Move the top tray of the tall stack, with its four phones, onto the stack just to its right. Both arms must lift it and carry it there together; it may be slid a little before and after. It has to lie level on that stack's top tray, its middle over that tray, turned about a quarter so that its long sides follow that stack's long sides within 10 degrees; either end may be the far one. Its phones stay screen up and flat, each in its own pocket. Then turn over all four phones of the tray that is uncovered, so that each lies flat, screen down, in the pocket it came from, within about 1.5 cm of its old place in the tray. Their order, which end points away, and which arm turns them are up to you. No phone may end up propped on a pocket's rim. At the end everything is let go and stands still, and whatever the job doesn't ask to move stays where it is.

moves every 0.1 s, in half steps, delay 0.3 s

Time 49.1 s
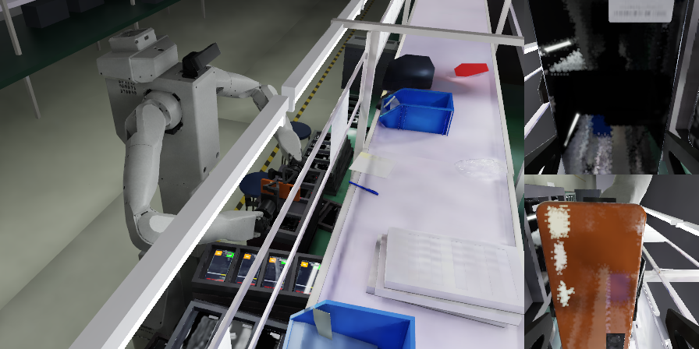C534 R520780630534500594498400500088e416745523 L527783635466502406500600502078e503749781

R497504503
hold
hold
hold
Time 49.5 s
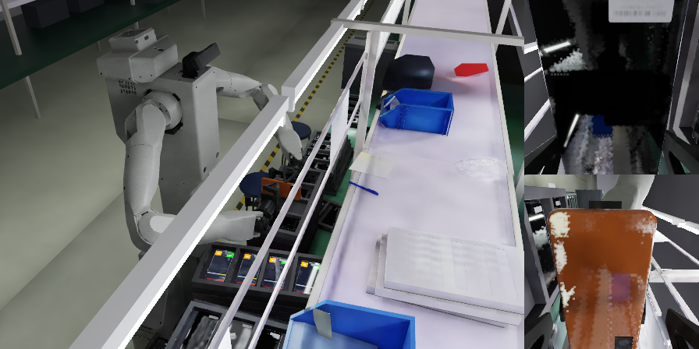C534 R520781631534500594499400501088e416745523 L527782635466502406499600502078e503749781

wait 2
R495502510501500502500
R490506519501500504500
R494504525
R500502525
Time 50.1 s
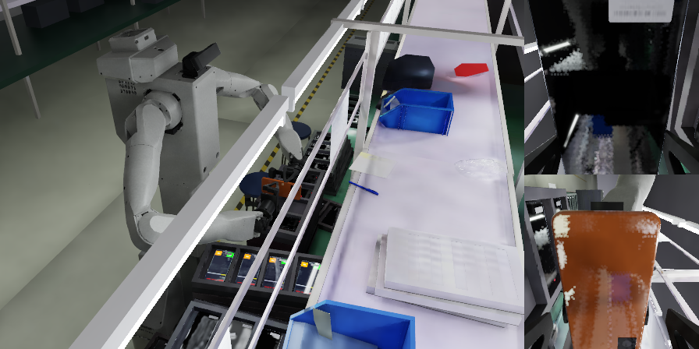C534 R520781631534501594500400501088e416745523 L527782635466501406500600502078e503748781

R507496519
R507496514
R507496513
R507496513
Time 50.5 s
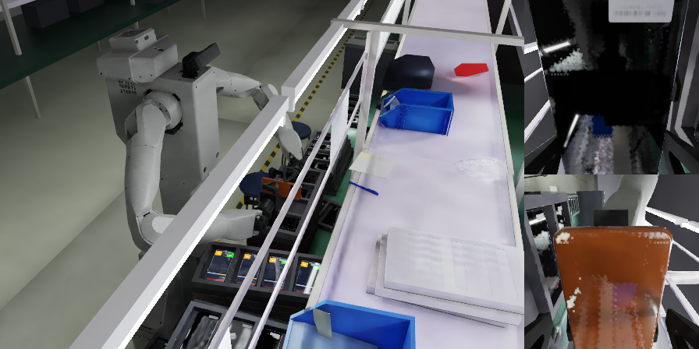C534 R519782635534501594502400500088e417747524 L527782635466501406500600502078e503748781

R506496511
R505498509
R505498507
R503498503500500500476
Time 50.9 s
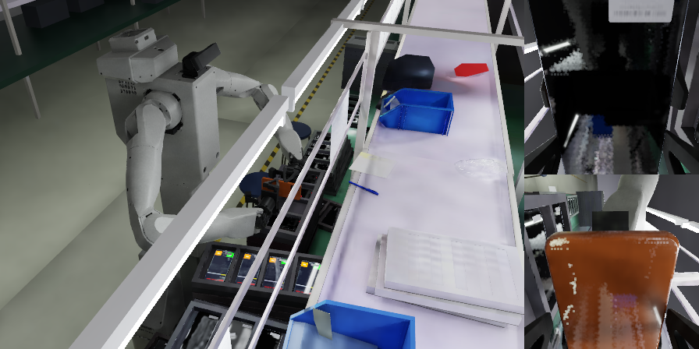C534 R520782638534501594502400500088e419748525 L527782635466501406500600502078e503748781

R503498501500500500476
R502500499500500500486
R500500500500500500487
R502500499498500501487
